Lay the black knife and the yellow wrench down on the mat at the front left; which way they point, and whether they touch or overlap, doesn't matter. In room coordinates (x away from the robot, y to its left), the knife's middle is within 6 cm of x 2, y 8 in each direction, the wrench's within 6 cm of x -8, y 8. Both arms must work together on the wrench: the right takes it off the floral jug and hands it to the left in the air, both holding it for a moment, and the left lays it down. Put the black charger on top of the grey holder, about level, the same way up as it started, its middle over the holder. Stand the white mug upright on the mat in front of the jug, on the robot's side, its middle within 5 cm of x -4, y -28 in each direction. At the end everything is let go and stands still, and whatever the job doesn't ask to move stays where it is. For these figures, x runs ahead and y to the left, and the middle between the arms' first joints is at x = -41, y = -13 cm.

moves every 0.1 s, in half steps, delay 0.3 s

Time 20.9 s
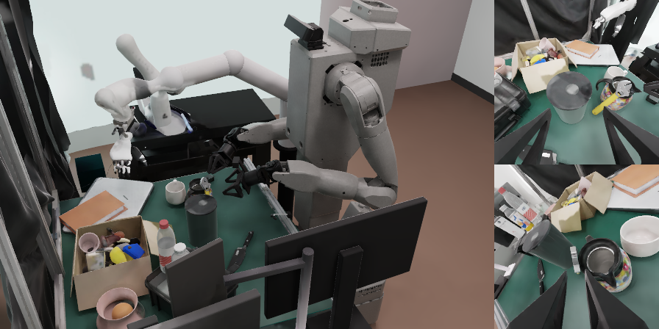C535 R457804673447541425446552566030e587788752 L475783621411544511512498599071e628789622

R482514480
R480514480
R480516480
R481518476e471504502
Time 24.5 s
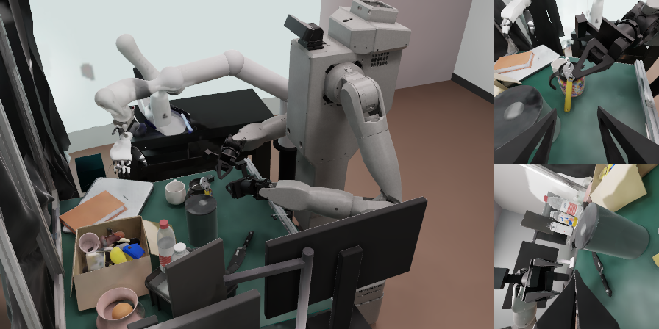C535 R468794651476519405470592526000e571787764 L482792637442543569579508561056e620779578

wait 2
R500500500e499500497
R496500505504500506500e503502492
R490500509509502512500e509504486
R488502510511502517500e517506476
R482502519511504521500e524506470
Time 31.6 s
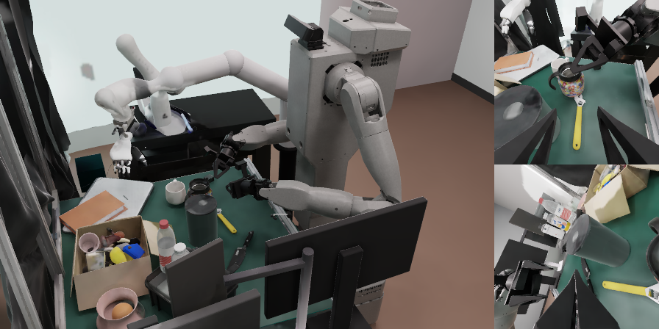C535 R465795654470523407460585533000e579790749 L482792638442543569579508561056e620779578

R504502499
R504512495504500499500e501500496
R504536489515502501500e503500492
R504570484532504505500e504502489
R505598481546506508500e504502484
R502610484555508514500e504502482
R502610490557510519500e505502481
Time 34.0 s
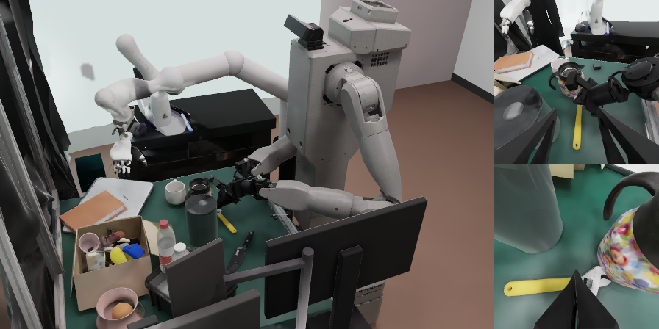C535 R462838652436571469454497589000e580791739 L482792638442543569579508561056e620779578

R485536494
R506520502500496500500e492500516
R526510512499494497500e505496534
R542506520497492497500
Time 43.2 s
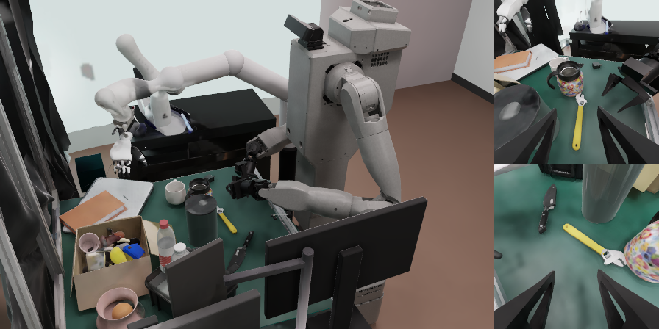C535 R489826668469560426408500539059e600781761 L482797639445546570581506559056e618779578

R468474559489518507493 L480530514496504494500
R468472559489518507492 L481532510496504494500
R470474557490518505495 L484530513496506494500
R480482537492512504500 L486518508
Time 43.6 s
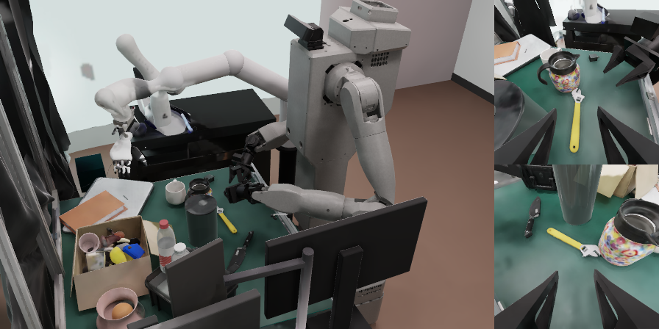C535 R481820681456552427414500551046e605778760 L479806642451551570583504555056e612781578

R493494512496504501500 L483530511495504496500
L482548519493506491500
R501500496 L477564523491506490500
L472560519492504493500
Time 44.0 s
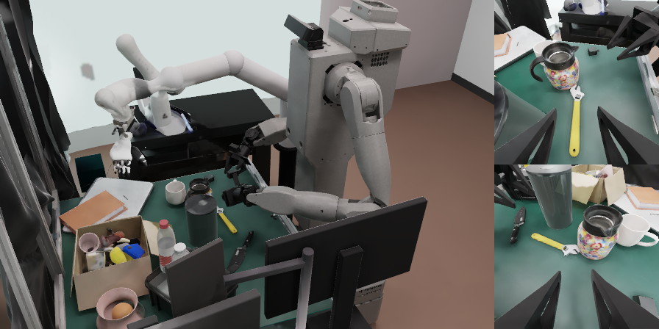C535 R476817689449548429418499558044e608777759 L477813644456556570585502552056e606782579

L475554516492504493500
L483530511495502496500
L485522507496502499500
L489526507496500499500
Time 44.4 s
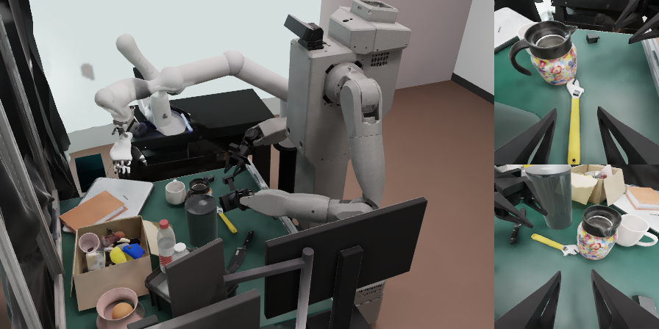C535 R477817689449548428418500558044e608777759 L474824648461562568587500550056e601783581

L489530502494500498500
L493524508
L493516508498500499500
L490512503
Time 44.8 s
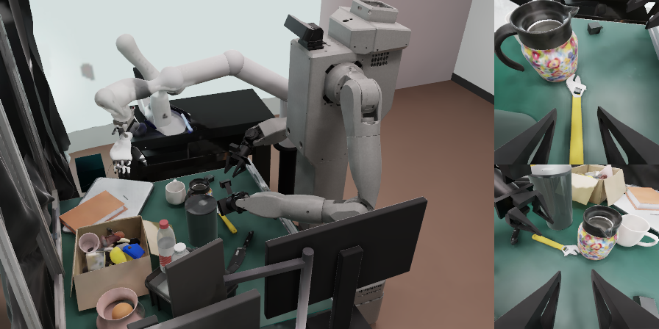C535 R477817689449548428418500558044e608777759 L473830649463565567587499549056e597784583

L492510504498500499500
L492512504
L492512505496500499500
L492510504
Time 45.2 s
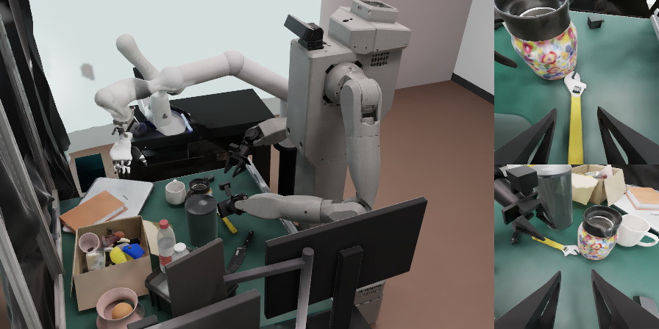C535 R477817689449548428418500558044e608777759 L473834649464566566587499549056e596785584

L494502504
L495498502
L496498501
L496496501
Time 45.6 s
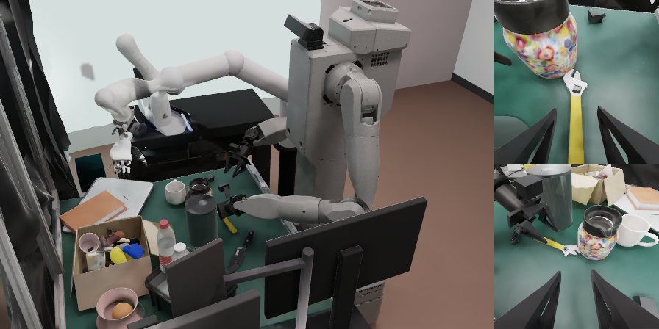C535 R477817689449548428418500558044e608777759 L472836650465567565588499548056e595785585

L496496501
L496496501
hold
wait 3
L499506502500500500494
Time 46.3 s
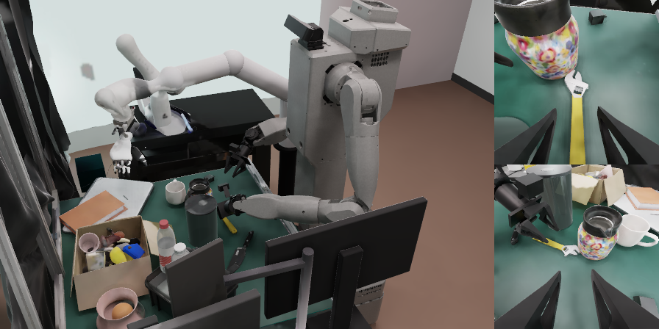C535 R477817689449548428418500558044e608777759 L472835650465567565588499548056e594785585

L498510506500500500494
L497514508
L497514509
L497510508
L495510507
L495512507
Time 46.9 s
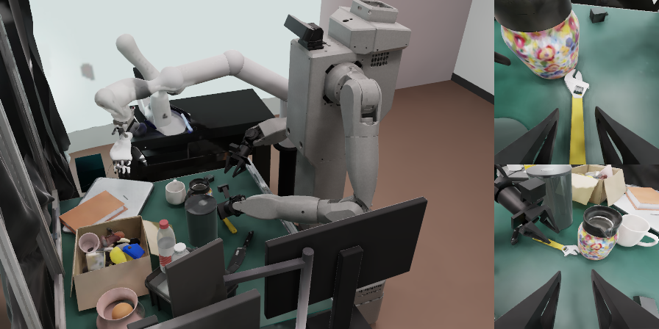C535 R477817689449548428418500558044e608777759 L471838651465567565587499549049e594786586

L497514508
L497514509
L497510508
L497512508499500502495
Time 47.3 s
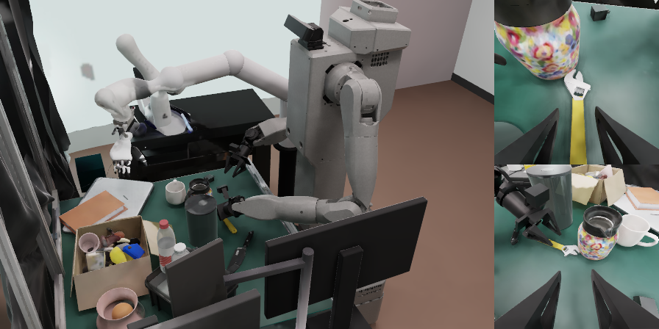C535 R477817689449548428418500558044e608777759 L470840652465567565587499549049e593786588

L497512508501500503495
L497516508
L500514506
L500514506
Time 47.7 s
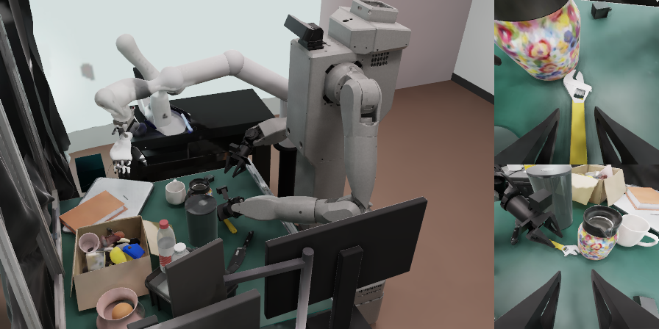C535 R477817689449548428418500558044e608777759 L469842653464567565587500549044e592787589

L498514506
L499512504
L501510503
L501510503
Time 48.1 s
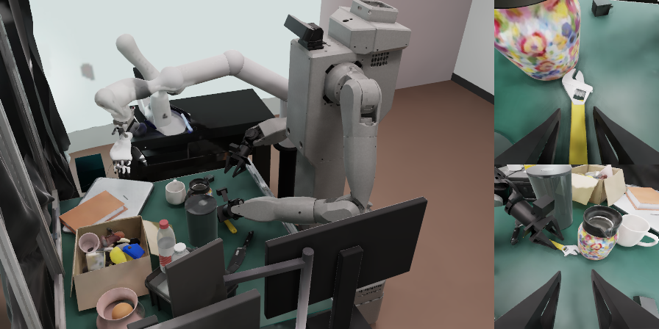C535 R477817689449548428418500558044e608777759 L469845654464567565587500549044e592787590

L500512500
L502512501
L501504503
L499498502
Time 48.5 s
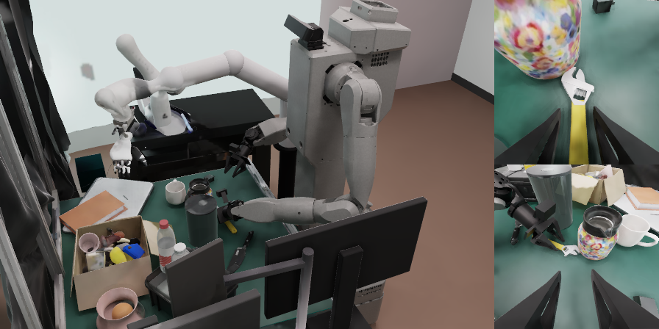C535 R477817689449548428418500558044e608777759 L469847654464567565587500549044e591787591

L499498502500500500460
L501498503500500500460
L501498503500500500470
L500500500500500500479
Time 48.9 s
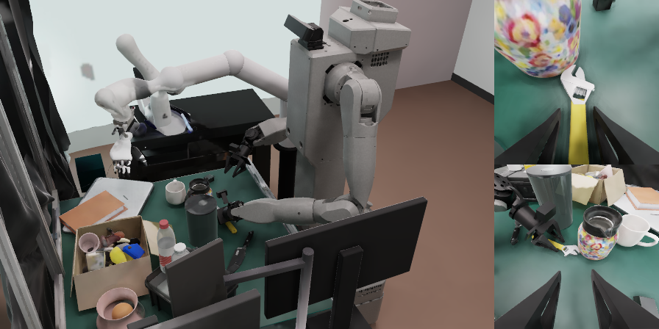C535 R477817689449548428418500558044e608777759 L469847654464567565587500549030e591787591

L500500500500500500479
L500500500500500500479
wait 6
L503492497
L508486496
L515476495
L519468494
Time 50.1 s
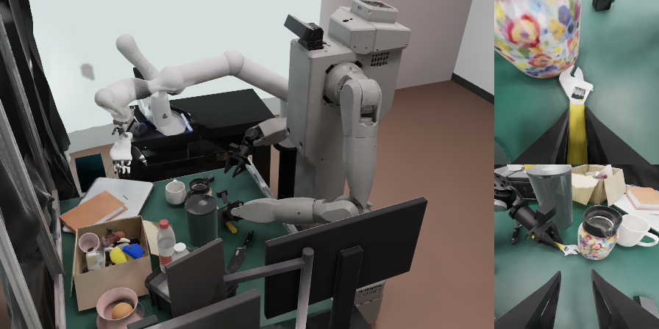C535 R477817689449548428418500558044e608777759 L469847655464567565587499549022e592787590

L520470492
L517474494
L510482497
L506490502
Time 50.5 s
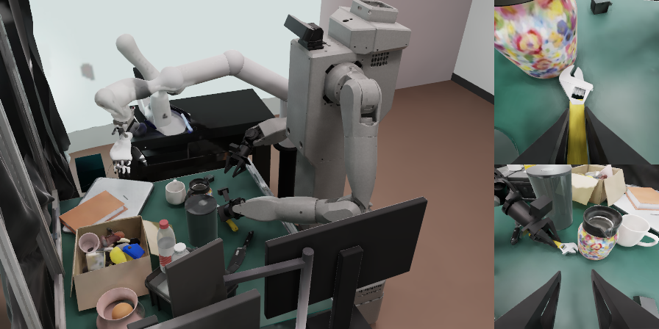C535 R477817689449548428418500558044e608777759 L471843653464568564587501549022e594787589

L502494505
L501492504
L499494504
L499496502
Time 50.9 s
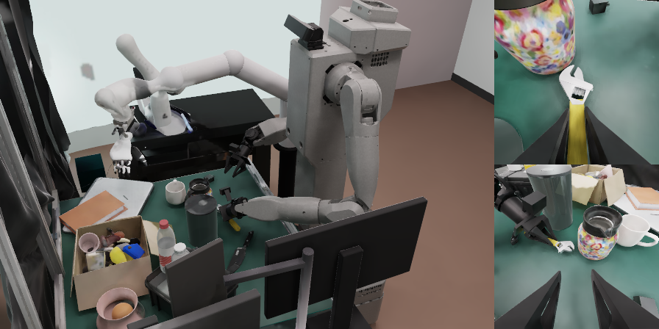C535 R477817689449548428418500558044e608777759 L473842652464568564587500549022e595786587

hold
hold
hold
hold
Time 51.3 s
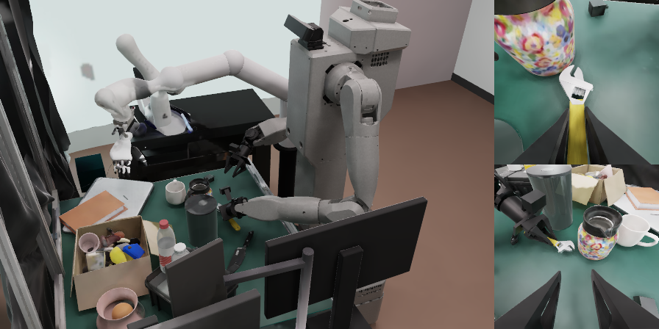C535 R477817689449548428418500558044e608777759 L473841652464567564587500549022e596786587

L504482501
L510466502502498501490
L515436501505496504490
L518420498507494505490
L516410497506494502490
L509408499506492502490
L495410507505488504490
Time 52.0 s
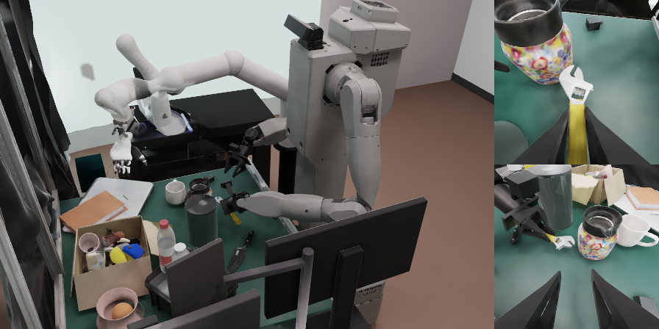C535 R477817689449548428418500558044e608777759 L475829654461564566586500551022e599786586

L483408513506486507490
L467434526503482503490
L451454535504480501490
L441480540500480500490
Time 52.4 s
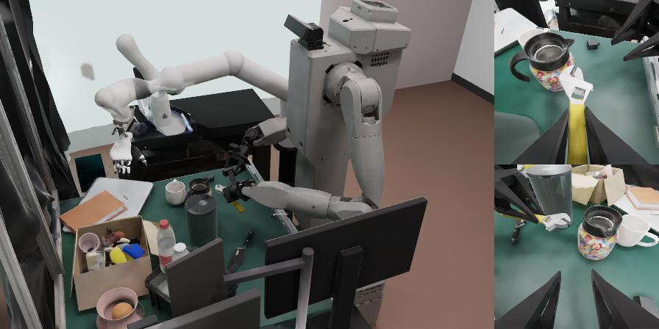C535 R477817689449548428418500558044e608777759 L474812653455561565582500557022e602786587

L434492542500480500490
L429498536497478501490
L432500539498478499490
L434498542498480499490
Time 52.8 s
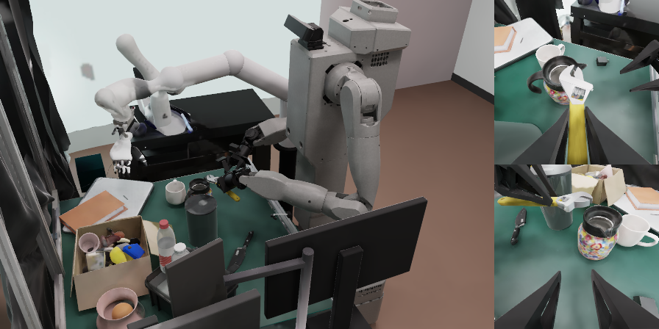C535 R477817689449548428418500558044e608777759 L464807660446561558573499568022e597789597

L434498540498482499490
L455496528500488500490
L462500522498490499490e474504554
L465506519497490497490
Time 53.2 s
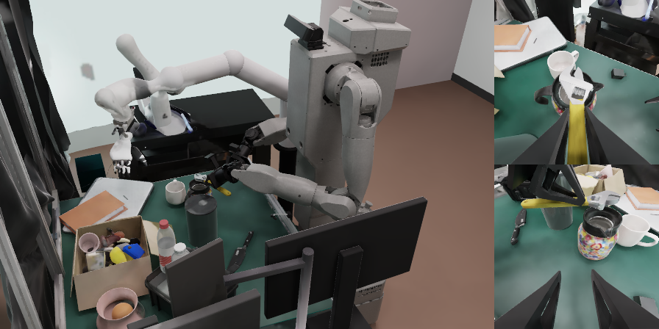C535 R477817689449548428418500558044e608777759 L452808666439562549562499579022e590792610

L463512514495488496490
L477504517499492497490
L478500513496494499490
L481506510494494498490
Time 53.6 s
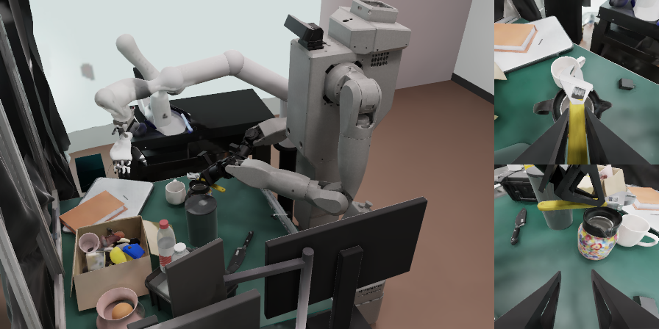C535 R477817689449548428418500558044e608777759 L446809670436564543556499583022e585793620

L481508506495494496490
L482506508
L482504508496496499490
L483502506496496499490
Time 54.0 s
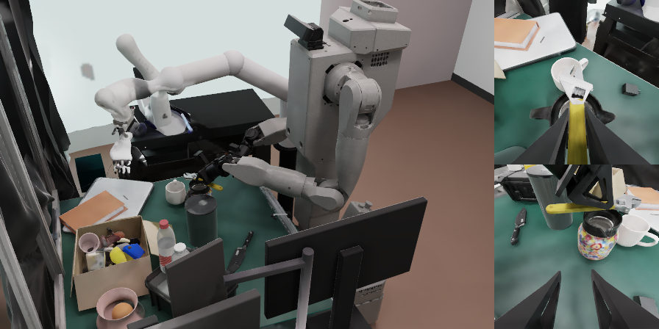C535 R477817689449548428418500558044e608777759 L443811672436566540552498585022e582792625

L485502507496496499490
L488500504
L491500501
L494500498
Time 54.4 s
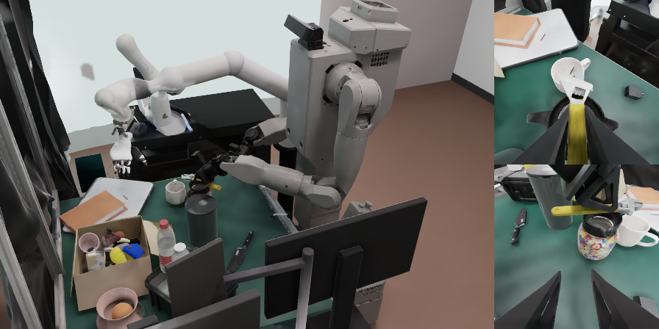C535 R477817689449548428418500558044e608777759 L441812674436567538550498586022e580792628

L494498498
L494498498
L494498498
L496498499
hold
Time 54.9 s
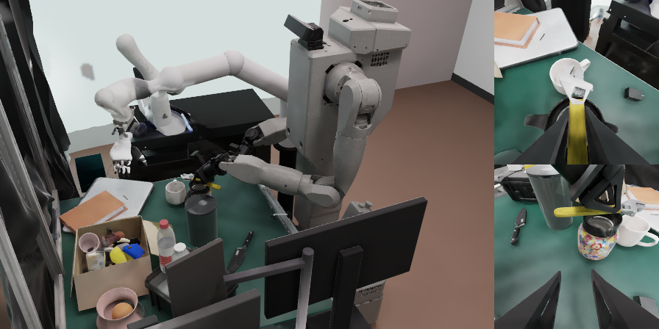C535 R477817689449548428418500558044e608777759 L440812674436567538550498587022e579792629

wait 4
L500506500
L500512500
L500512500
L500510500
L500510500
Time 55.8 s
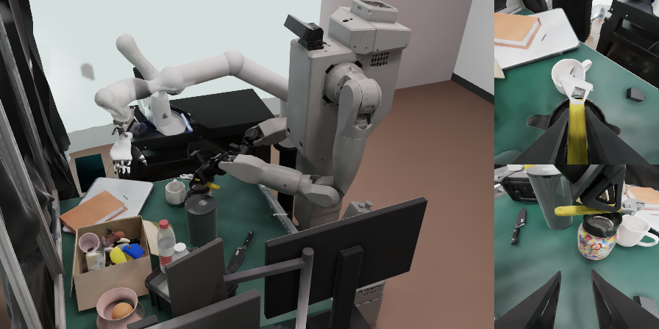C535 R477817689449548428418500558044e608777759 L439813673436567537550499587022e579792629

L500512500
L502512501
L502510501
L501510503
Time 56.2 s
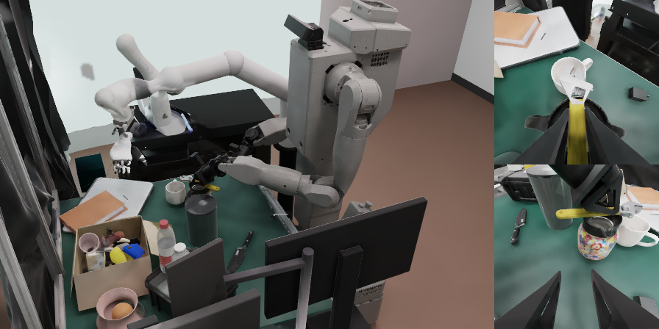C535 R477817689449548428418500558044e608777759 L439814673436567537550500587022e579792629

L504514501
L504516501
L504516501
L504518501
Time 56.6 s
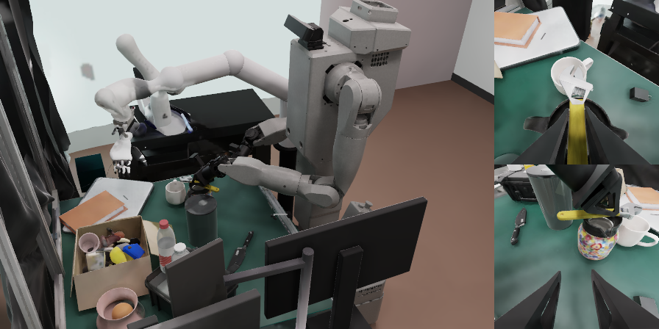C535 R477817689449548428418500558044e608777759 L438815673435567537550500587022e579792629

L504518499499498497514
L500500500500500500514
L500500500500500500513
L503504499
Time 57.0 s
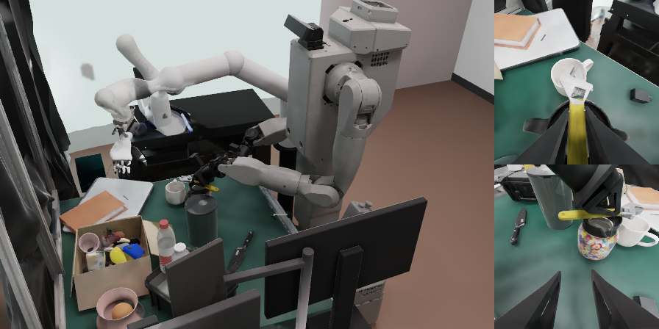C535 R477817689449548428418500558044e608777759 L438815674435566537550500587022e579792629

L503508497
L505508498
L505508498
R501498498e501500498 L504508499
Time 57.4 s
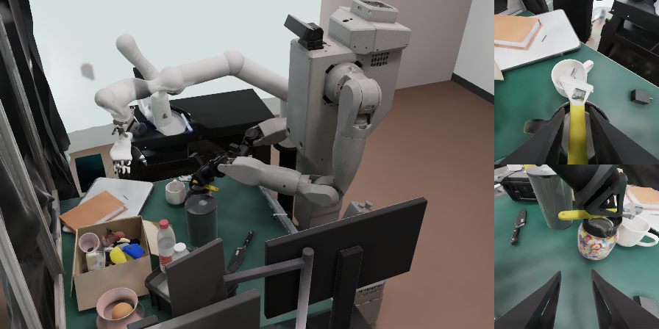C535 R477817688449547428418501558044e608777759 L438814674434566537550500587034e578792629

R502496490492502499500e501500498 L503506499
R501492481484502496500e499502497 L503504499
R502486471479504494500e497502497
R499484468473506492500e495504496
R497478461467506490500e493504495
R495478462462508488500e491506495
R493474461459510485500e491506495
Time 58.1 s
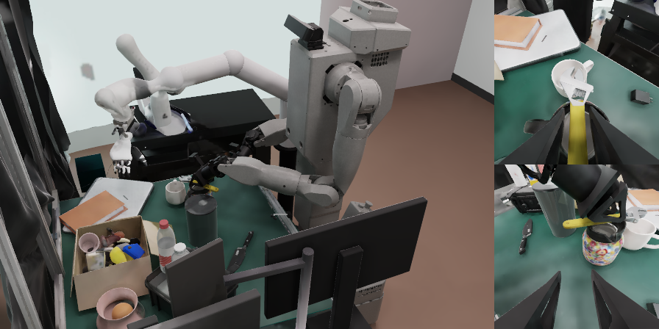C535 R478814683449538423420512559044e607778759 L438814674434566537550501587034e578792629

R492476463458512482500e491506495
R491474467456514482500e491506495
R487476472454516479500e491506497
R486482476454516475500e489506496
